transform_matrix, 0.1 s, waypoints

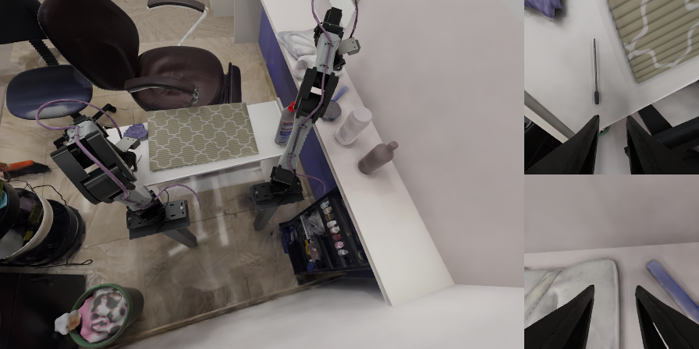R 416 -572 241, 15 -69 -70, -98 -2 -19, 48. L 186 301 62, -2 -13 -99, -45 -88 12, 30. Camera -255 7 888, 35 -20 -91, -25 -96 12
right matrix: -0.120 -0.981 0.154 0.416 -0.720 -0.021 -0.694 -0.572 0.684 -0.195 -0.703 0.241; gripper: 0.048
left matrix: 0.891 -0.453 -0.019 0.186 -0.452 -0.883 -0.125 0.301 0.040 0.120 -0.992 0.062; gripper: 0.030

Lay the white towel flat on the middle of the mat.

right matrix: -0.108 -0.981 0.162 0.416 -0.721 -0.035 -0.692 -0.572 0.685 -0.192 -0.703 0.241; gripper: 0.049
left matrix: 0.864 -0.503 -0.008 0.191 -0.503 -0.864 0.005 0.320 -0.009 0.000 -1.000 0.070; gripper: 0.031
